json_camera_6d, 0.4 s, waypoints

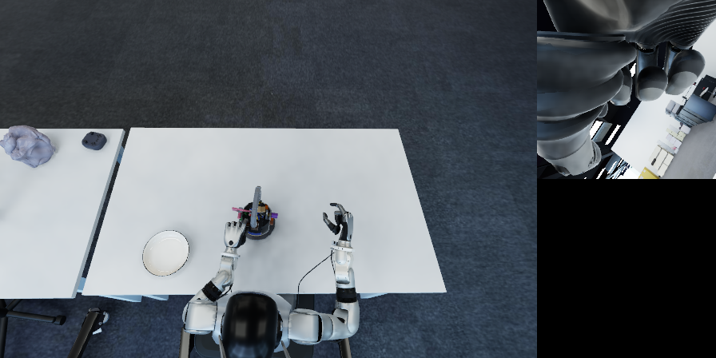R 201 105 912, -79 -60 9, 58 -79 -17, 31, tips -39 72 130, -38 117 130, -32 75 77, -47 78 73, -57 81 60. L -85 179 1049, 52 -24 82, -1 -96 -28, 17, tips 14 81 130, 12 111 128, 14 81 76, 29 84 75, 42 84 66. Camera 1121, 2 -48 -88
{"right": {"position": [0.201, 0.105, 0.912], "rotation": [-0.174, 0.081, -0.981, 0.584, -0.794, -0.169], "gripper": 0.031, "thumb": [-0.039, 0.072, 0.130], "index": [-0.038, 0.117, 0.130], "middle": [-0.032, 0.075, 0.077], "ring": [-0.047, 0.078, 0.073], "little": [-0.057, 0.081, 0.060]}, "left": {"position": [-0.085, 0.179, 1.049], "rotation": [-0.853, -0.142, 0.503, -0.005, -0.960, -0.279], "gripper": 0.017, "thumb": [0.014, 0.081, 0.130], "index": [0.012, 0.111, 0.128], "middle": [0.014, 0.081, 0.076], "ring": [0.029, 0.084, 0.075], "little": [0.042, 0.084, 0.066]}}

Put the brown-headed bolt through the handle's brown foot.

{"right": {"position": [0.201, 0.105, 0.912], "rotation": [-0.174, 0.080, -0.982, 0.583, -0.795, -0.168], "gripper": 0.034, "thumb": [-0.040, 0.073, 0.130], "index": [-0.038, 0.116, 0.130], "middle": [-0.032, 0.075, 0.077], "ring": [-0.047, 0.078, 0.073], "little": [-0.057, 0.081, 0.060]}, "left": {"position": [-0.089, 0.179, 1.048], "rotation": [-0.856, -0.136, 0.500, -0.011, -0.960, -0.280], "gripper": 0.023, "thumb": [0.014, 0.081, 0.130], "index": [0.012, 0.112, 0.129], "middle": [0.014, 0.081, 0.076], "ring": [0.029, 0.084, 0.075], "little": [0.042, 0.084, 0.066]}}
